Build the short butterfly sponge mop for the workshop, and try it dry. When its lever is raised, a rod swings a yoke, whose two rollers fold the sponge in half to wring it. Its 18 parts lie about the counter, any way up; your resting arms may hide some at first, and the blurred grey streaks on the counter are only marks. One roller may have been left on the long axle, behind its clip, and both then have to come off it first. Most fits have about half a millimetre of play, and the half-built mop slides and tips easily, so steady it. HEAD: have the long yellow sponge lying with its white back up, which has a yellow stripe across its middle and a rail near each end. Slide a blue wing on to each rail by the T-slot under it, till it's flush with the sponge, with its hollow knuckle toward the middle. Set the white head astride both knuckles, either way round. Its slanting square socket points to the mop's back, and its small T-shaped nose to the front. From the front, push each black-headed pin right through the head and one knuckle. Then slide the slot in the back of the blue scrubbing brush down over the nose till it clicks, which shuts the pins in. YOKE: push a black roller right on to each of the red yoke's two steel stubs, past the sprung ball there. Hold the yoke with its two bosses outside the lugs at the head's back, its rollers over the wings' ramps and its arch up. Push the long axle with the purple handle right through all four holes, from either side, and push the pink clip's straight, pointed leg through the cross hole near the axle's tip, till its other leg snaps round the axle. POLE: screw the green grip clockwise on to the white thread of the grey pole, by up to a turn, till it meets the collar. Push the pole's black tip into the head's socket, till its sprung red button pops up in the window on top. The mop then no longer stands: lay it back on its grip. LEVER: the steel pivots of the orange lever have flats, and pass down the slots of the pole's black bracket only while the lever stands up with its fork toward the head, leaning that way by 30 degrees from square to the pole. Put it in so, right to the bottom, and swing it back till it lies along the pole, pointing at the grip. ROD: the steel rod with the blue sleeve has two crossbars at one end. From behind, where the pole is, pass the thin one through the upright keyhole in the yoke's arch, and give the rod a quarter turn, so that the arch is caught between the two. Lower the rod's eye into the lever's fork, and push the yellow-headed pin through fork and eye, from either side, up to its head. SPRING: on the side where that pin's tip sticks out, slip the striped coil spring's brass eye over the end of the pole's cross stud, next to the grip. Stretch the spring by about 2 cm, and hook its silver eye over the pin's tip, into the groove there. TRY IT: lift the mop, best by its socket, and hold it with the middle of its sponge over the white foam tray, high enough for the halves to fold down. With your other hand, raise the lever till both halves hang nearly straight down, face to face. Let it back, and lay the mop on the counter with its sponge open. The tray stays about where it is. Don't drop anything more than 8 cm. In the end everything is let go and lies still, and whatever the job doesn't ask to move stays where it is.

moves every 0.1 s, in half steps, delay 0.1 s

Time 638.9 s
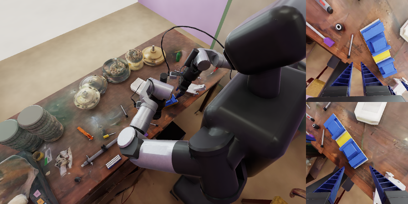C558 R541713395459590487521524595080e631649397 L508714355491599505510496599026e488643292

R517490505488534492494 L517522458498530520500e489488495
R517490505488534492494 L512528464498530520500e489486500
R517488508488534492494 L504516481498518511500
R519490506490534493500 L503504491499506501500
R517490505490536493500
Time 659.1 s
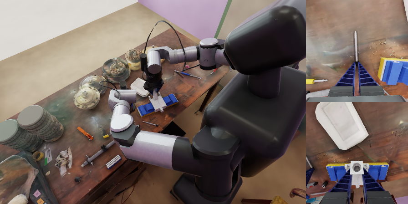C558 R506715396497600505591501541028e567626391 L462728365490597520587499550011e482630295

L501502496500500500490
L501502496499500501490
hold
hold
hold
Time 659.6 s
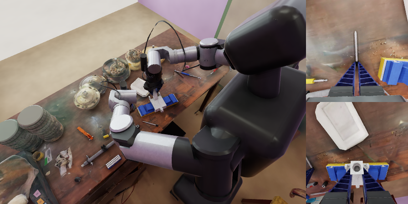C558 R506715396497600505591501541028e567626391 L462728364489597520587499550011e481629294

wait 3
L501480496500500497490
L500456492
L501452473510502490490
L513462454515504481490
L511478444511502483490
L527484454512502481490
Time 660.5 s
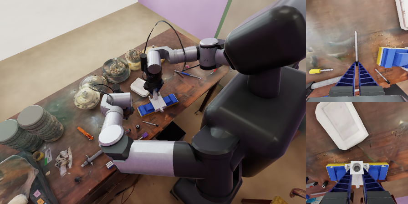C558 R506715396497600505591501541028e567626391 L463720355498597524587490548011e476625282

L539488452513502480490
L539490449512502481490
L548494460512502481490
L556498467514502483490e509512437
L557502468514502483490e511514442
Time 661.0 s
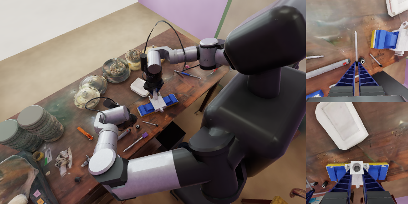C558 R506715396497600505591501541028e567626391 L474719343516593534584470544011e474623264

L559502475512502481490
L562504481511502483490
L560504485511502485490
L562506492511502485490
L566506499512502484490
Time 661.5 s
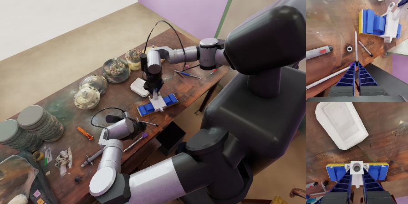C558 R506715396497600505591501541028e567626391 L491720337531585542579453539011e477627253

L565506504512502484490
L564504513509500484490
L562502522509500484490
L557502524511502485490e520538499
L532502516507500493490e517528497
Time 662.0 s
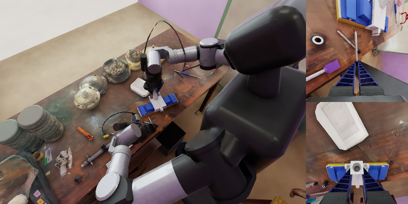C558 R506715396497600505591501541028e567626391 L509722339544576548572438532011e480633251

L519500518505498494490
L521496522505500494490
L521498522505500494490
L515500519504500496490
L510500515
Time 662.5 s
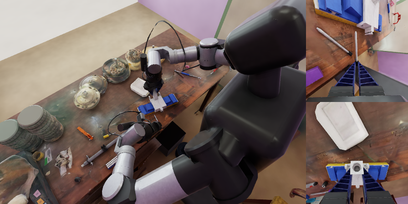C558 R506715396497600505591501541028e567626391 L516723343549571551568432529011e483639252

L507498512503500497490
L507498512
L507498512503498497490
L507498512
L505500510504500498490
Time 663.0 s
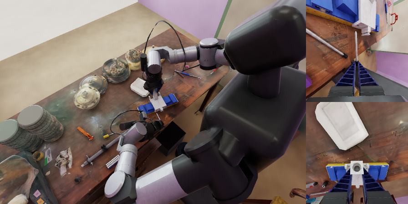C558 R506715396497600505591501541028e567626391 L519723346551569552566430528011e484641254

L500500506
L496500504
L495498506
L495496506
L493496504
L494496503
L494498503
L493498504
L493498504
L495496506
L496496504
L496496504
L496496504
L493498504
L493498504
L493498504
L495496506
L495496506
L496496504
L494496503
L494498503
L493498504
L495498506
L493498504
L493496504
L495496506
L496496504
L493496504
L493498504
L493498504
L493496504
L496496504
L496496504
L492494509500498500490
L489492515
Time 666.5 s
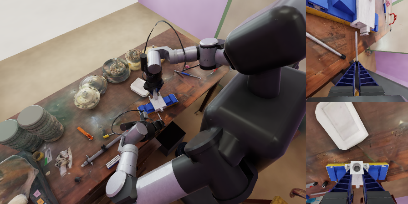C558 R506715396497600505591500541028e567626391 L521723346552568552565429527011e485642254

L489492517500496500490
L489492517
L492494512
L493496507
L495498506
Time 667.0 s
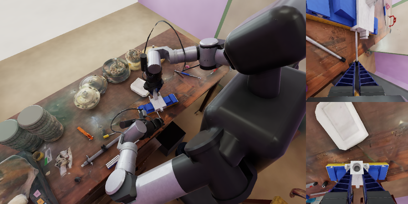C558 R506715396497600505591500541028e567626391 L520722348551568553564429529011e484642256

L495496506
L495496506
L493498504
L494498503
L496496504
L496496504
L496498504
L493498504
L493498504
L494498503
L496496504
L496496504
L496496504
L496498504
L496498504
L494498503
L494498503
L496498504
L496498504
L494498503
L494498503
L494498503
L496498504
L496498504
L497498503
hold
L497498503
L497498506497500500490
L496500507
L497502509
L496502507
